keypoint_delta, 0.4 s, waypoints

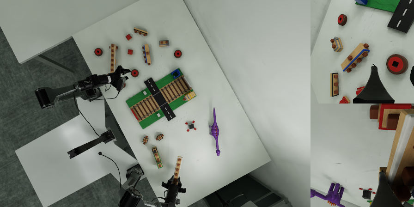R 132 1244 -414, 27 85 45, -96 19 21, 31. L -167 1197 228, 70 65 30, -32 66 -67, 47. Camera 1331, 0 100 4, 100 0 0

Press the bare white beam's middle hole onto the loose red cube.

R499506499469506505528493493 L500500500498503497501497503
